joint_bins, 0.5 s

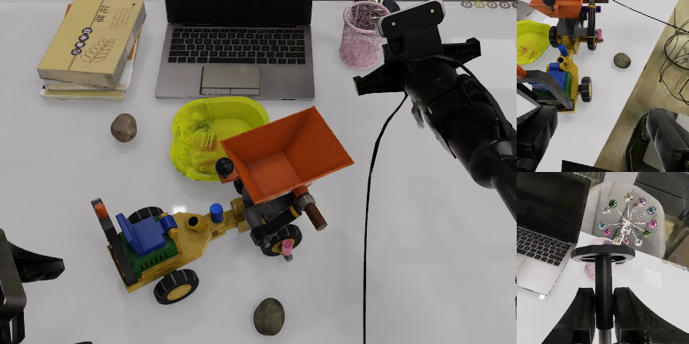R joints 4 107 -83 -33 -2 21, 561 -243 214, 92 7 -40, 18 -95 26, 13. L joints 0 56 -47 -42 69 73, 186 153 223, 38 -62 -69, -89 -44 -9, 75. Camera 6 -37 726, 56 -1 -83, -1 -100 0

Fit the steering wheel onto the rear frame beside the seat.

141 98 161 179 109 59 0 111 134 129 138 121 150 214
